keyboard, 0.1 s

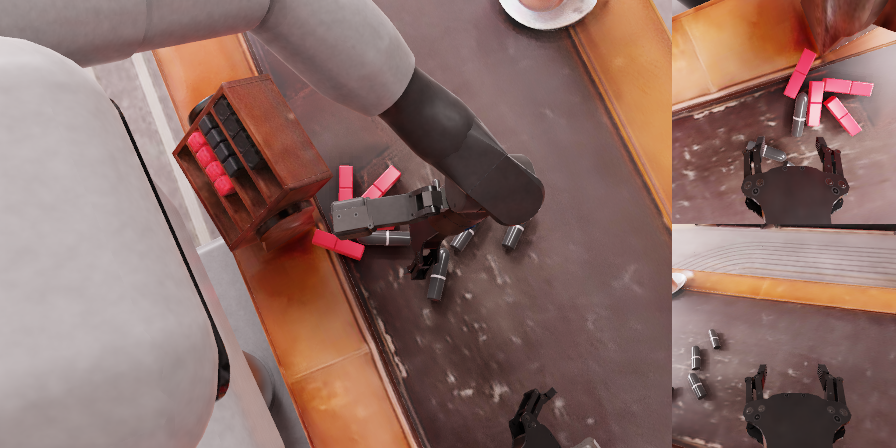R 267 967 -36, 68 57 47, 56 2 -83, 72. L 97 1063 199, -24 97 -5, -9 4 100, 72. Camera 1124, 0 98 20, 100 0 0

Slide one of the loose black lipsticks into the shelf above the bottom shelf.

L> r1 w3 e1
